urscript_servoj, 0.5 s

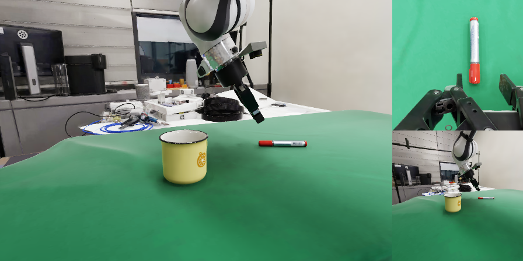R joints 17 45 -2 -88 -23 110 -39, 611 71 85, -21 -49 -85, -92 40 0, 50. Camera 81 430 209, 92 -31 -25, -33 -94 -2
servoj([0.3010, 0.7823, -0.0343, -1.5363, -0.4071, 1.9129, -0.6758])
rq_move(109)

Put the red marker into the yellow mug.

servoj([0.2833, 0.7866, -0.0636, -1.6337, -0.4189, 2.0208, -0.6666])
rq_move(123)
